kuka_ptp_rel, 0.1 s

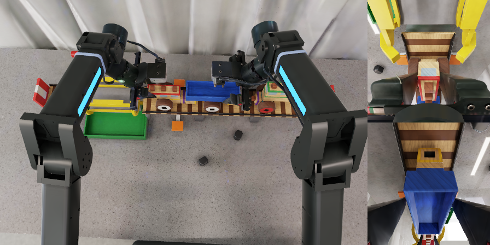R joints 6 145 123 -63 -30 -81, 490 -115 142, 1 49 -87, -100 4 1, 66. L joints -8 152 132 -67 30 84, 499 96 130, -3 -51 -86, 100 -5 0, 31. Camera 150 3 845, 33 1 -94, -1 -100 -1

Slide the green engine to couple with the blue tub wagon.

R: PTP_REL {A1 -0.93, A2 -0.74, A3 0.55, A4 -1.76, A5 0.40, A6 -1.04}
R: GRIP(67.3)
L: PTP_REL {A1 0.01, A2 0.13, A3 0.26, A4 -0.13, A5 0.00, A6 0.03}
L: GRIP(0.0)
